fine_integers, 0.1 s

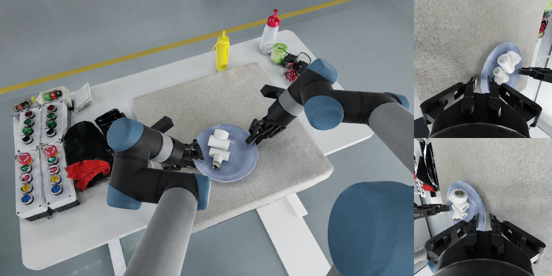R 563 -245 83, 1 55 -84, 0 -84 -55, 28. L 562 -45 81, 0 -55 -84, 0 -84 55, 28. Camera 178 64 845, 49 -19 -85, -36 -93 0
56280,-24451,8347,-25645,-39,-84,2775,56158,-4453,8075,25595,55,-9,2816

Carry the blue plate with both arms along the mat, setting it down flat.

56168,-24291,8204,-25648,-17,2,0,56171,-4423,8046,25599,56,-2,8
